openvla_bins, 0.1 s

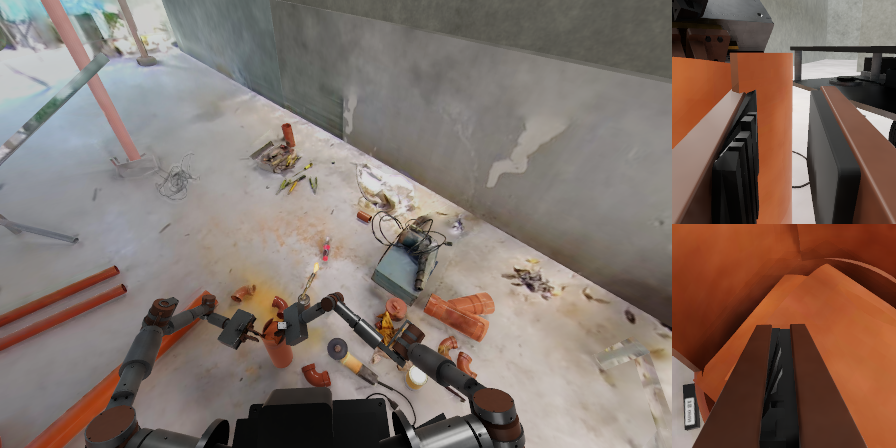R -242 462 1125, -75 55 37, -21 -72 66, 0. L -327 467 1105, 92 19 -35, -38 68 -62, 14. Camera 1486, 0 -69 -73

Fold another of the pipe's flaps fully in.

128 128 128 128 128 128 0 121 125 130 135 115 141 46
